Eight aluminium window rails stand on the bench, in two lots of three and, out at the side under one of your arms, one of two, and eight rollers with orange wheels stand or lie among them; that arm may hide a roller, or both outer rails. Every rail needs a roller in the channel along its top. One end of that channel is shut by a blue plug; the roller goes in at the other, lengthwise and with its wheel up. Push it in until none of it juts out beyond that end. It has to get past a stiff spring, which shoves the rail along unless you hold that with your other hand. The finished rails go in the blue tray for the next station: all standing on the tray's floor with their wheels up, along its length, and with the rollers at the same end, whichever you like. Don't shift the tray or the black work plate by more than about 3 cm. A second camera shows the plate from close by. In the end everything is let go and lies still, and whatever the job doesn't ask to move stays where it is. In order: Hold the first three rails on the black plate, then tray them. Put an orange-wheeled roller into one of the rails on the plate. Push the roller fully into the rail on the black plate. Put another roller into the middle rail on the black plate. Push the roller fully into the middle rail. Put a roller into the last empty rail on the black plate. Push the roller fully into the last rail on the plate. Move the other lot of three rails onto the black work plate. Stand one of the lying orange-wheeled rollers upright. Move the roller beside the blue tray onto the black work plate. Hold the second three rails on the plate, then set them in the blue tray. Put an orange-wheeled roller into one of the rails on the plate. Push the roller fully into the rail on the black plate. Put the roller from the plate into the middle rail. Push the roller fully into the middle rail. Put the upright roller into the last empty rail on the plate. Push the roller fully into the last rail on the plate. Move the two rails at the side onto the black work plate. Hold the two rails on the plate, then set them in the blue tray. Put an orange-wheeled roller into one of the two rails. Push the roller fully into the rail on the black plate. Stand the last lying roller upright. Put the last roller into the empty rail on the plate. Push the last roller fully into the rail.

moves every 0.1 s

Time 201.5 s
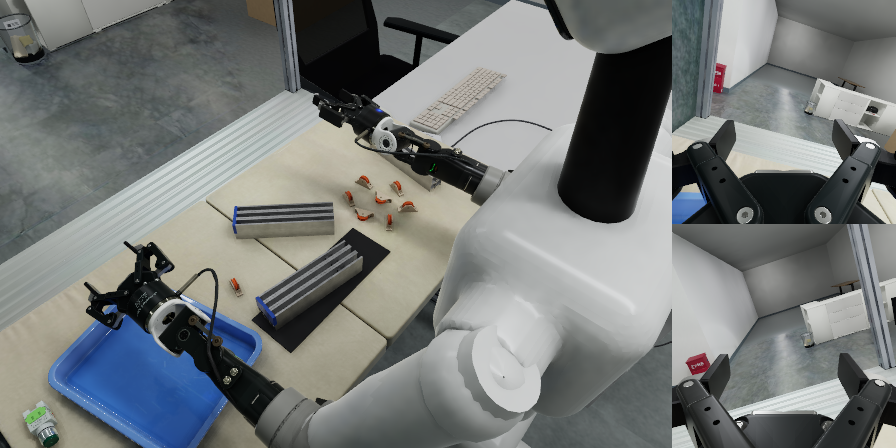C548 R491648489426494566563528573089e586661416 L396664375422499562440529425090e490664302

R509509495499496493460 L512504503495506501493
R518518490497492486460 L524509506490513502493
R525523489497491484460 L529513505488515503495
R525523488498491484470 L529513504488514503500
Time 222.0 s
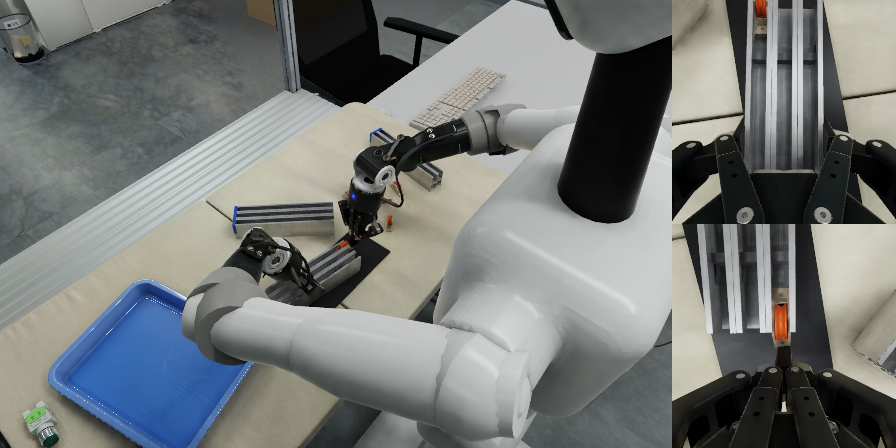C548 R505709423489599489436501577001e578638437 L482709395533590529435500576064e466626326

R491500490e491495500 L502500500
R490500489e489495499 L503500500
R489500488 L504499501
R490500487 L505499501
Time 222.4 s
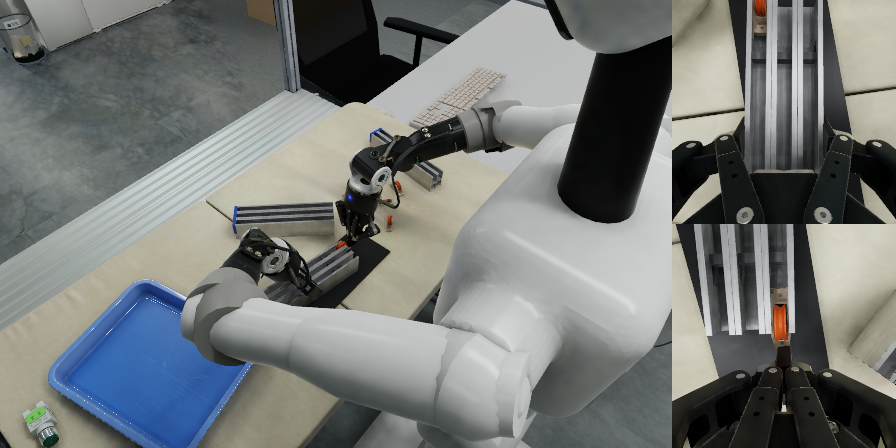C548 R503710423489599490436501577001e576636438 L481709394532590529434499576064e466626326

R492500487498499502500 L506499502
R493500487497499502500 L507499502
R494500488497498501500 L508499502
R494500488497498501500 L508499502
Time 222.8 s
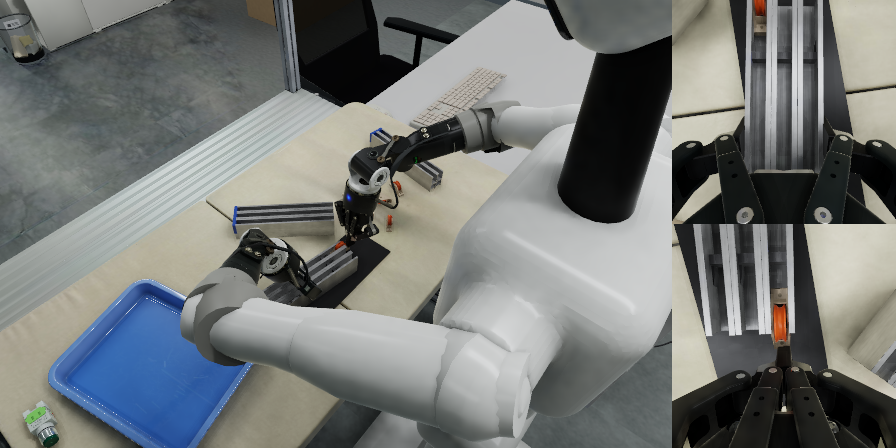C548 R503710423489599490436501577001e575636437 L481709394532590529434499575064e466626325

R494500488498499502500 L508498502
R494500488498499502500 L508498502
R495500488497499502500 L509499502
R495500488497498502500 L509499502
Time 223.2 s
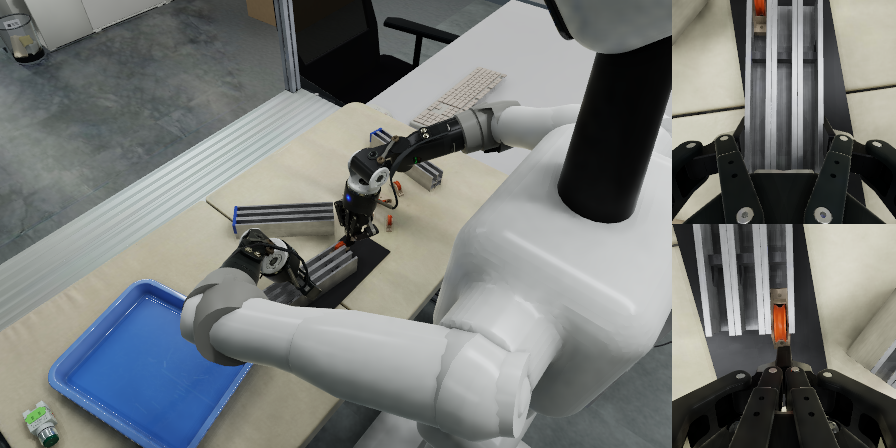C548 R502710423489599491436500577001e575636437 L481709394532590529434499575064e466626325

R495500488497498502500 L509498502
R495500488497499502500 L509498503
R495500488497499502500 L509499502
R495500488497499502500 L509499502
R495500488497499502500 L509498503
R502499493497499502500 L509498503
R507499498497499502500 L509499502
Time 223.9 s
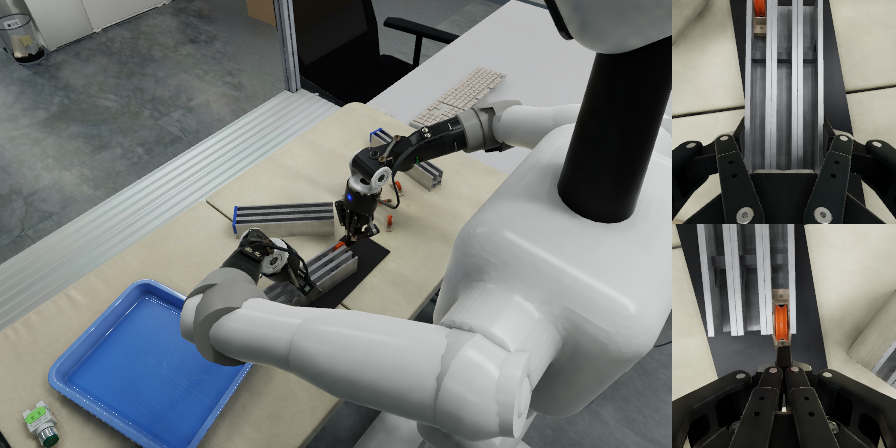C548 R503709422488599489436501576001e576636438 L481709394532590529435499576065e466626325

R510500501498499500505 L509499502
R510500506499500499505 L504499501
R509498505
R505499503
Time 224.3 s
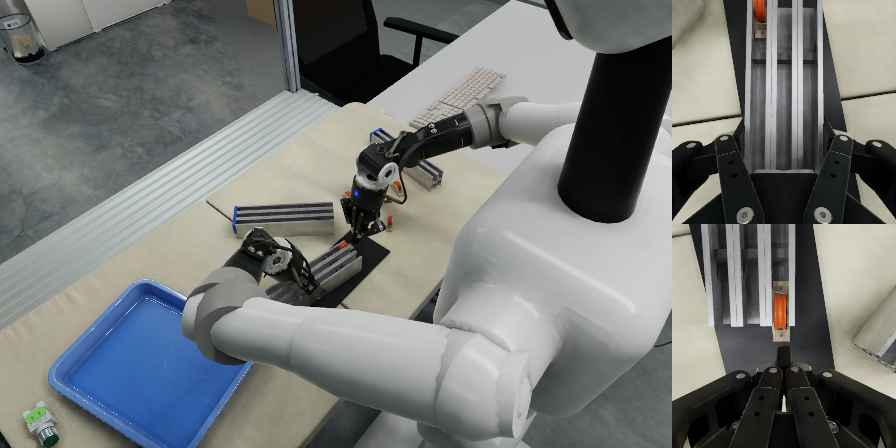C548 R506708424488599488435502576001e579635439 L483709395533590529435500576064e466627326

R504500503
R505501503e504494505
R506502504e504493505
R504503504
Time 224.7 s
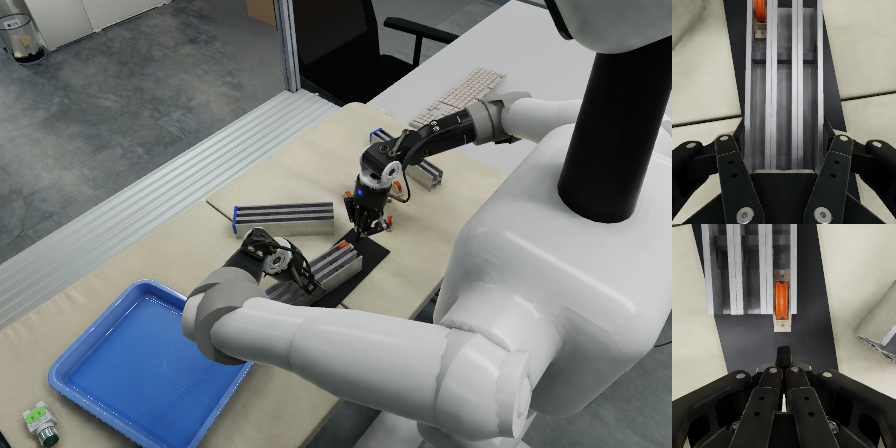C548 R508709425488598487435502576001e580634441 L483709395534590529435500576064e466627326

R502505502
R501505500
R501504500
R500502499
